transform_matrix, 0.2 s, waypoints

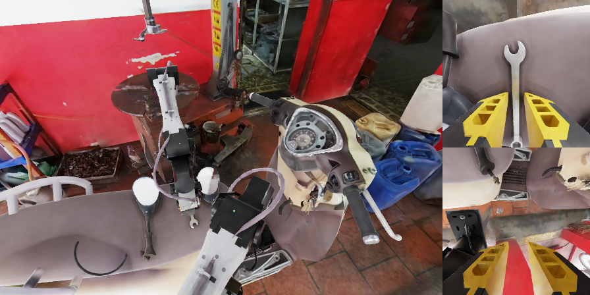R 116 -238 150, 30 7 -95, 95 2 30, 28. L -13 -5 36, -1 -28 -96, -100 3 0, 23. Camera -31 -416 718, 22 68 -70, 95 -31 0
right matrix: -0.039 0.955 0.295 0.116 0.997 0.018 0.074 -0.238 0.066 0.297 -0.953 0.150; gripper: 0.028
left matrix: -0.025 -1.000 -0.005 -0.013 -0.959 0.025 -0.281 -0.005 0.281 -0.002 -0.960 0.036; gripper: 0.023

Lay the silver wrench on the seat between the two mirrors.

right matrix: -0.040 0.955 0.295 0.116 0.997 0.019 0.073 -0.238 0.064 0.297 -0.953 0.150
left matrix: -0.019 -1.000 0.005 -0.010 -0.962 0.017 -0.273 0.005 0.272 -0.010 -0.962 0.075
